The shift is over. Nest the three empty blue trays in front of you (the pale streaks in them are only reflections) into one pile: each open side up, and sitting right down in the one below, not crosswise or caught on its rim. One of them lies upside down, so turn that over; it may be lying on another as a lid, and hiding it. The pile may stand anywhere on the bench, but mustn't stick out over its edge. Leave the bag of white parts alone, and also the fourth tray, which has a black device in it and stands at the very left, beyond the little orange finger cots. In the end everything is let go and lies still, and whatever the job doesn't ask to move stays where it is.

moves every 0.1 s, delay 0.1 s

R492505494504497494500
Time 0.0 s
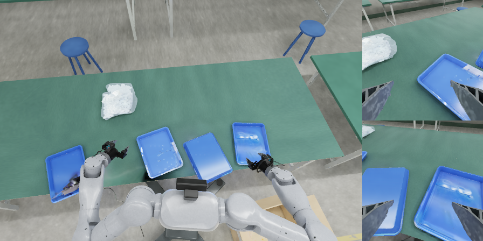C562 R614799350472561574594502534082e627716238 L418795367535556576591500458083e408755242

R485511487509494488500
R480515481510493488500
R480516481509493488500
R480516481509493487500
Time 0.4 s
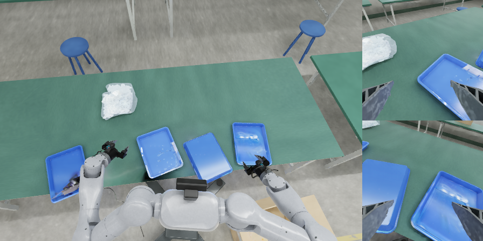C562 R609803346475555580589481541082e627715237 L418795367535556576591500458083e408755242

R479515481509493487500
R478515482509493488500
R478515483509492488500
R477516482509492488495
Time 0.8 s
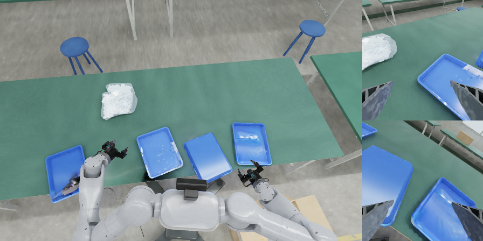C562 R602808339478548585578456545082e627716239 L418795367535556576591500458083e408755242

R477516483509492488495
R478516482509492488494
R479516483509493487500
R478518482509492487494
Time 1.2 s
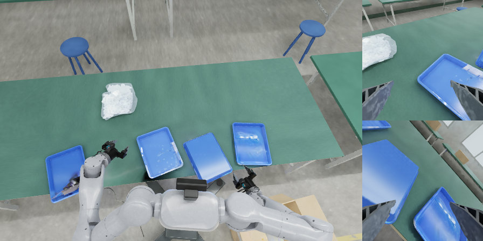C562 R594813333478539590562435544076e630719247 L418795367535556576591500458083e408755242

R477517483509491488495
R476518482508491487494
R475517482509491487500
R473518481508490487494
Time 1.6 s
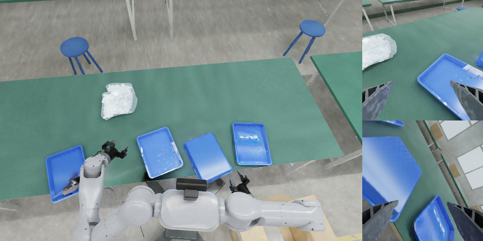C562 R587819327476529593543418537068e632727264 L418795367535556576591500458083e408755242

R473519480508490487495
R476521482509491488494
R476524484508491488500e486538513
R481531489507491488500e485538504
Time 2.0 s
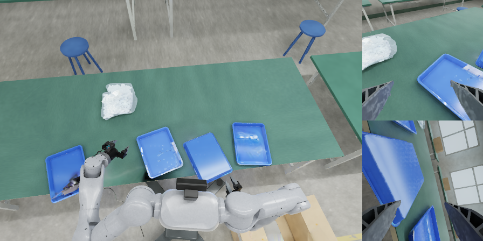C562 R578825321470521593521406528061e628741280 L418795367535556576591500458083e408755242

R490535493507494489500
R492530496506495492500
R492525498504496495500
R496521500503497495500
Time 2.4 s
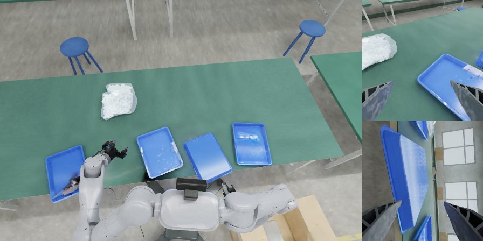C562 R574837319465517592505402520060e622754281 L418795367535556576591500458083e408755242

R497518500503497496500
R498515501503498497500e495512490
R498512500502499498500e497510488
R500510499501500498500
